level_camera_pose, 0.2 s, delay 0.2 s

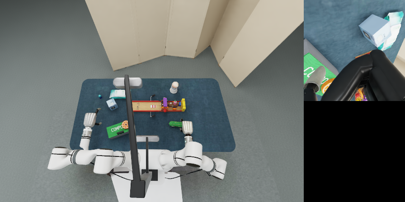R 232 1200 330, -47 80 38, 9 -38 92, 55, tips -20 89 128, -33 139 146, -32 80 87, -42 81 67, -56 83 55. L -439 1065 365, 38 81 45, 0 -49 87, 103, tips -1 69 141, 8 164 142, 18 80 84, 35 78 77, 50 82 63. Camera 1260, -2 90 43, 100 2 0
R558800333453580538509462592055t500500500i500500500m500500500r500500500l500500500 L390766341538581545500451587103t500500500i500500500m500500500r500500500l500500500

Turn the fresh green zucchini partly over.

R554806336453580538509462592062i500499500
